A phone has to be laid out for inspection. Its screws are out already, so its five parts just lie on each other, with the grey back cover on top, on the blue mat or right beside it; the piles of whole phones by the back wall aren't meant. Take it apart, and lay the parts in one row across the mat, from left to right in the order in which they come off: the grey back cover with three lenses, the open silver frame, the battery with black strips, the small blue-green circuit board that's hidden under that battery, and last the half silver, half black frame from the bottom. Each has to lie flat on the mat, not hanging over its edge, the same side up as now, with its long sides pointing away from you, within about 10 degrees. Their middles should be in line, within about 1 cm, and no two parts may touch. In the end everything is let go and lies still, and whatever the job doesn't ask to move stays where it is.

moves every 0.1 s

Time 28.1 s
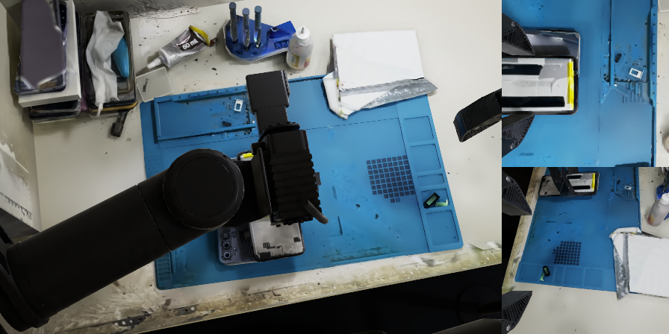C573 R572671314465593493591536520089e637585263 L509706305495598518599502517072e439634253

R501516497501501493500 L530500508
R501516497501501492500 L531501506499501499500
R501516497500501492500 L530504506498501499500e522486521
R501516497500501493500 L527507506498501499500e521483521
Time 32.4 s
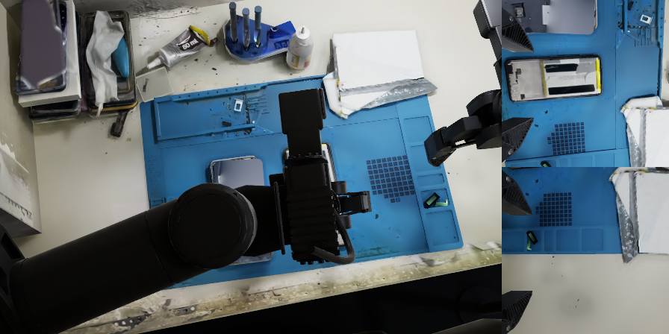C573 R575690314500600500599500514089e632593269 L524695298517595525598480507080e436637246

L468496496504496497500e489529446
L455503496504495501500e489523445
L447507495504494504500e489518447
L443509493504494506500e489512451
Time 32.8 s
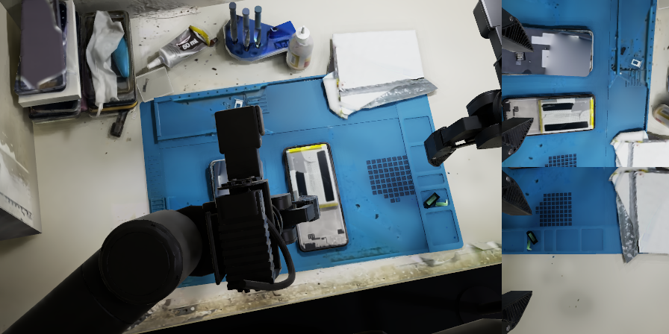C573 R575690314500600500599500514089e632593269 L509695296514594532598482510080e433646228

L447509492503495507500e491507458
L456508492502496507500e494504469
L472505494501497505500e497502481
L488503497e499501492
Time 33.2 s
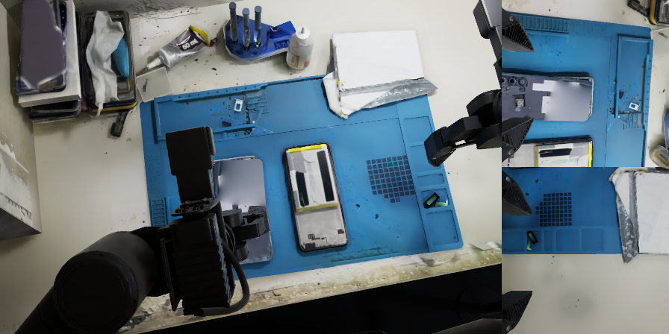C573 R575690314500600500599500514089e632593269 L492698293504593536598490515080e430648215

L497501499
hold
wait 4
L499499501e500501498
L499496503503499498500e503503490
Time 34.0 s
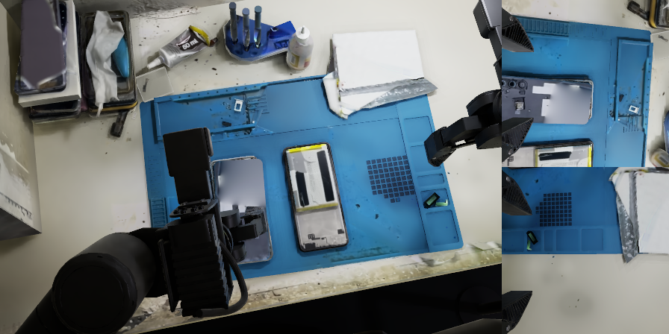C573 R575690314500600500599500514089e632593269 L491698294504593537598490515080e431648213

L499493505507498495500e506505478
L494492504509497494500e509506467
L485493501509496495500e512505458
L472495497509495498500e514503451
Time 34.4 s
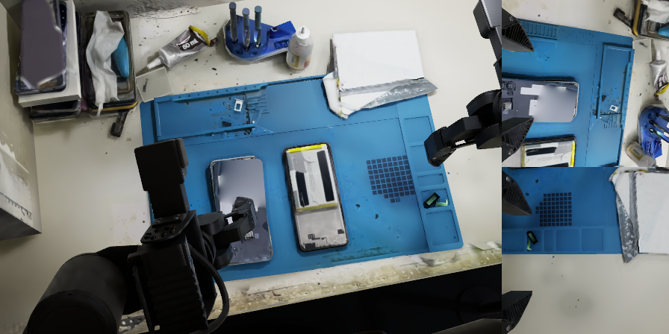C573 R575690314500600500599500514089e632593269 L487695296507587549597482517080e434650200

L457500489508494501500e515499445
L444505479505493505500e515493441
L434510467501492509500e515488441
L429513458498493511500e515483443
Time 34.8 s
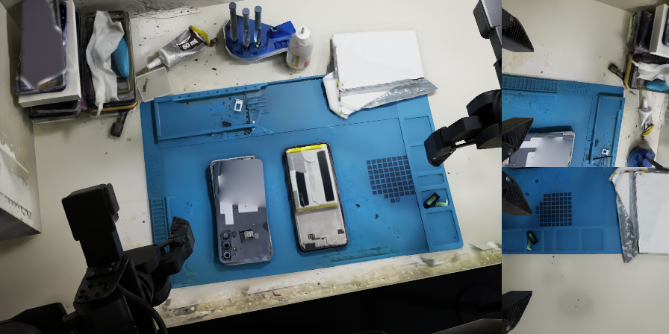C573 R575690314500600500599500514089e632593269 L464697287495583555597490524080e440647178

L428513449495494513500e514479446
L431511445493494513500e512477453
L442508447492496512500e510478461
L455505456493497509500e507481471
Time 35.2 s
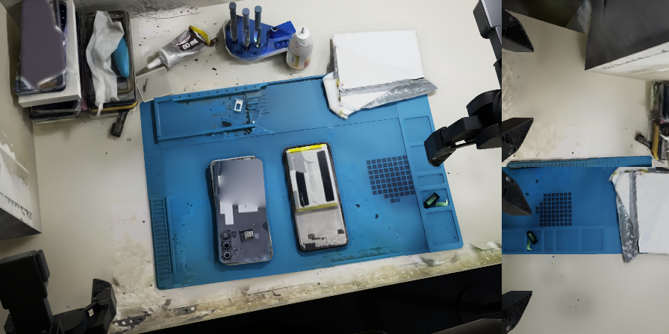C573 R575690314500600500599500514089e632593269 L439700267477585547595509529080e445639161

L474502472496498505500e505488483
L489501488498499502500e502495493
L498501496
L500500500
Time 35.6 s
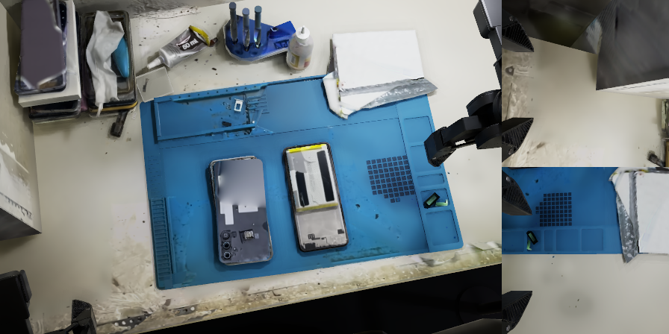C573 R575690314500600500599500514089e632593269 L434701262474586545594513530080e446636158

hold
hold
R489504499
R478508498
R469511495
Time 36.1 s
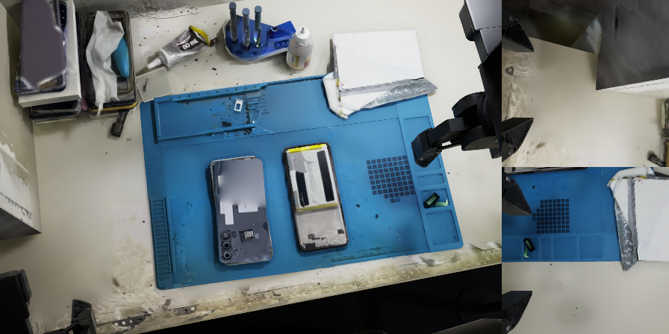C573 R570692314500600501599500514089e630595272 L434701262474586545594513530080e446636158

R467512494
R467513494
R467513493
R467513494
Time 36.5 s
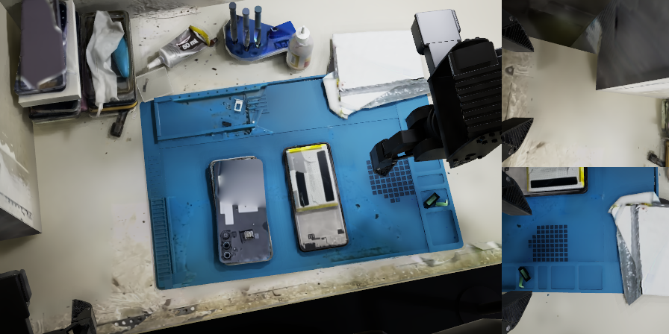C573 R557697311500600501599500514089e623600277 L434701262474586544594513530080e446636158

R467512495
R467512495
R468513496
R468513495
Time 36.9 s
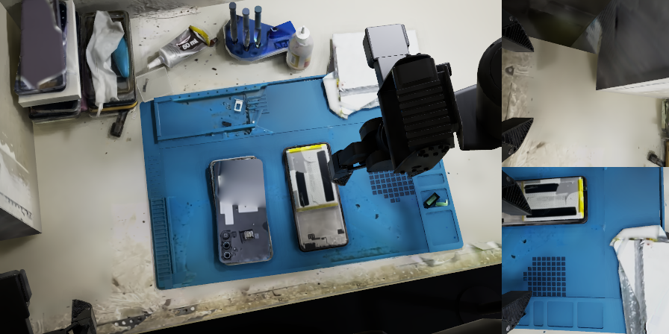C573 R546701310500600500599500514089e617606281 L434701262474586544594513530080e446636158

R469512495
R481507496
R483506497
R482506498
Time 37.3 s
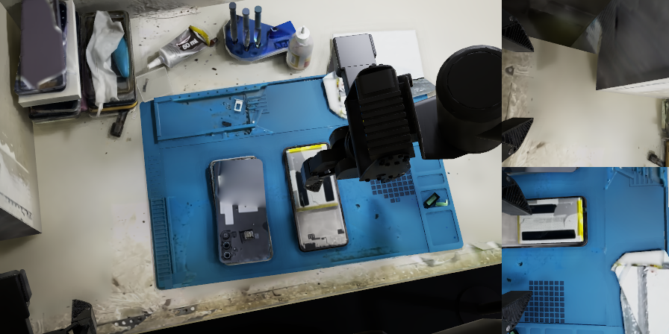C573 R536704308500600500599500514089e610610284 L434701262474586544594513530080e446636158

R479506496
R488504498
R491503499
R491503499
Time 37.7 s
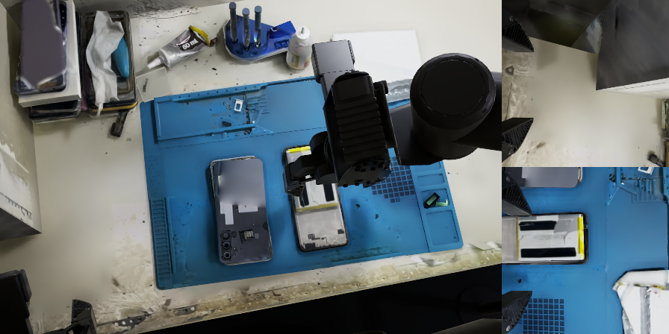C573 R531706307500600500599500514089e605612285 L434701262474586544594513530080e446636158

R489503498
R491503499
R492503499
R493502499
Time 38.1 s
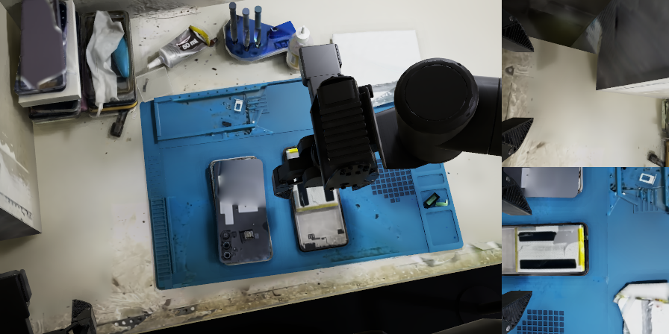C573 R527707306499600500599500514089e603614286 L434701262474586544594513530080e446636158

R493502499e492497506
R494502500e493496506
R496500502
R498500502
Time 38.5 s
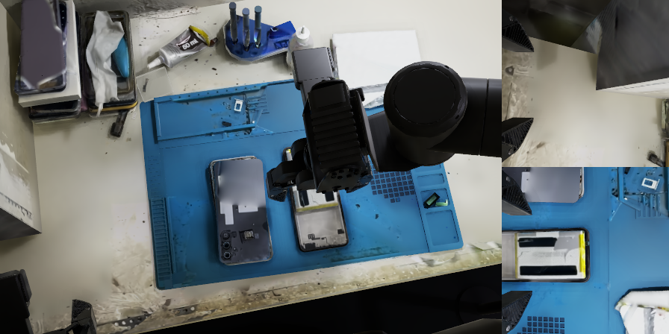C573 R525707306500600500599500515089e601613287 L434701262474586544594513530080e446636158

hold
hold
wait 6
R499505501
R499509501
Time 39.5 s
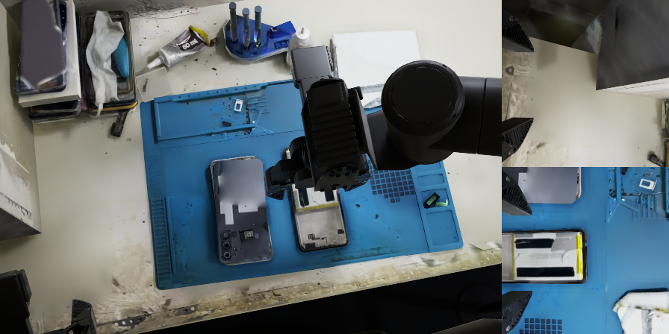C573 R525708306499600500599501514089e600613287 L434701262474586544594513530080e446636158

R500508500500499499500
R501508499
R500508500
R501509499
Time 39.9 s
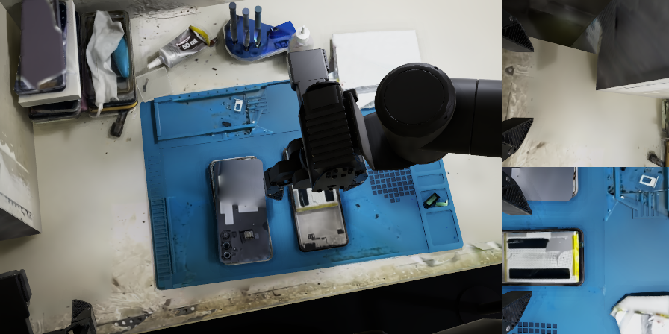C573 R525711307500600501599500515089e599614287 L434701262474586544594513530080e446636158

R501509498
R501509498
R500506499
R500503499
